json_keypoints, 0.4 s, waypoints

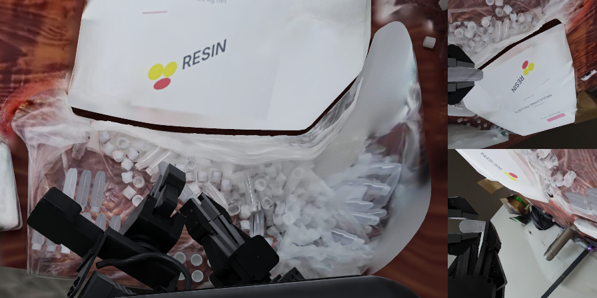R 260 32 196, 82 57 0, -37 53 77, 19. L 299 68 202, 75 -23 -62, 40 -58 70, 19. Camera 151 6 915, 26 -2 -97, -7 -100 0
{"right": {"points": [161.2, -36.5, 195.6, 266.7, 22.0, 180.7, 252.6, 42.3, 210.3]}, "left": {"points": [209.2, 96.2, 277.0, 306.8, 57.0, 216.0, 291.2, 79.6, 188.8]}}

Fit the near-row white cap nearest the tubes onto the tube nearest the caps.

{"right": {"points": [162.0, -35.8, 196.2, 263.0, 29.2, 183.8, 257.7, 36.9, 207.8]}, "left": {"points": [208.4, 94.6, 277.0, 302.6, 57.9, 211.2, 292.6, 72.3, 193.4]}}
